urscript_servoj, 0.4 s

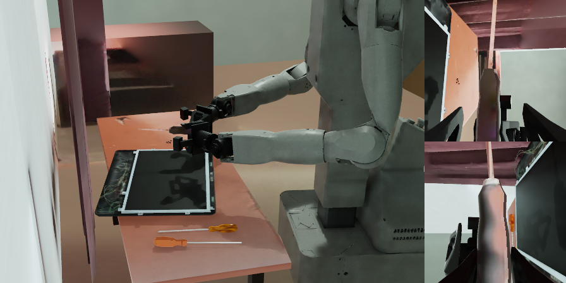R joints -8 -24 35 93 -108 -22 1, 567 44 160, 57 82 -9, 0 -11 -99, 32. L joints 7 36 -27 -92 116 31 7, 592 106 171, 57 -82 -9, 0 -10 99, 57. Torso joints -485. Base. Camera 607 1826 877, -6 -92 -39, -100 6 0
servoj([-0.1380, -0.4193, 0.6147, 1.6232, -1.8915, -0.3844, 0.0134]) # right
rq_move(166) # right
servoj([0.1183, 0.6221, -0.4787, -1.5980, 2.0208, 0.5463, 0.1200]) # left
rq_move(94) # left
set_torso([-0.485])
set_base([0.000, 0.000, 0.0000])

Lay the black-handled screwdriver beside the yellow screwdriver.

servoj([-0.1370, -0.4150, 0.6157, 1.6230, -1.8924, -0.3820, 0.0143]) # right
rq_move(255) # right
servoj([0.1148, 0.6087, -0.4710, -1.5967, 2.0208, 0.5490, 0.1200]) # left
rq_move(88) # left
set_base([0.000, 0.000, -0.0004])
